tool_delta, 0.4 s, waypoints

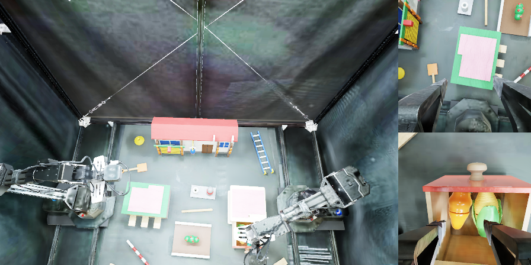R 234 1146 92, 9 100 0, -99 9 5, 45. L -265 929 246, 52 85 9, 10 4 -99, 60. Camera 1238, 2 90 43, 100 -2 0

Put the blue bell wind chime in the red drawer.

R479487428488507531501 L537455597528521478491
